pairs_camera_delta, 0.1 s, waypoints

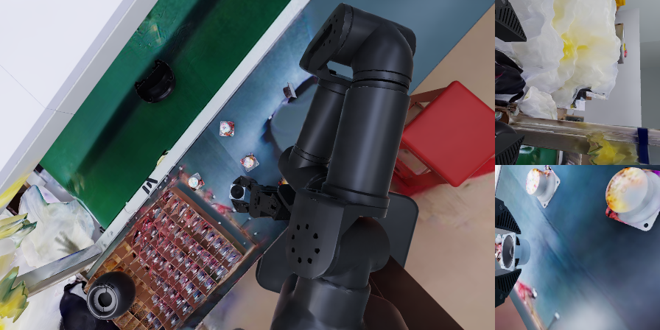R -30 79 839, -50 -9 86, -11 99 4, 44. L -429 555 709, -80 -46 38, 47 -88 -8, 108. Camera 853, -17 2 -99

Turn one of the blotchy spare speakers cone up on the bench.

R: position x=+15 y=+5 z=+11 rotation rx=+0.1 ry=-4.2 rz=-2.1 grip=-44
